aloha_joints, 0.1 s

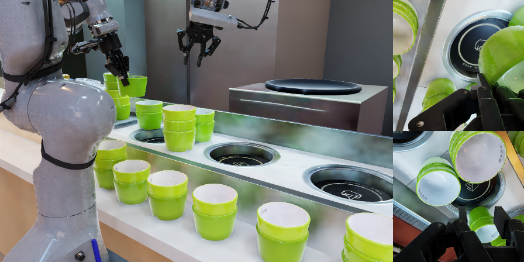R joints 4 -12 -3 -117 21 109 -56, 515 -258 281, 8 35 -93, -77 62 17, 40. L joints -20 -10 -16 -130 -10 139 39, 452 -5 205, 23 -25 -94, 93 36 13, 6. Camera -308 -920 345, 76 60 -27, 62 -79 0
[-0.354, -0.175, -0.285, -2.260, -0.179, 2.431, 0.679, 0.07, 0.078, -0.212, -0.058, -2.048, 0.372, 1.908, -0.977, 0.45]

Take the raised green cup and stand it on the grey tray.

[-0.324, -0.290, -0.255, -2.409, -0.185, 2.497, 0.648, 0.00, 0.062, -0.293, -0.047, -2.165, 0.366, 2.015, -0.851, 0.45]
